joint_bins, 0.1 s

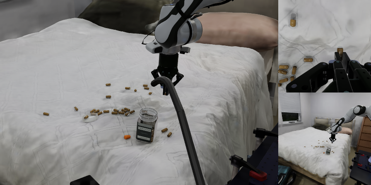R joints -27 44 6 -98 -5 144 -120, 631 -239 99, 4 1 -100, -98 -17 -4, 10. Camera -73 971 687, 52 -76 -39, -82 -57 0

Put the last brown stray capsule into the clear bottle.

130 125 128 124 128 129 130 0
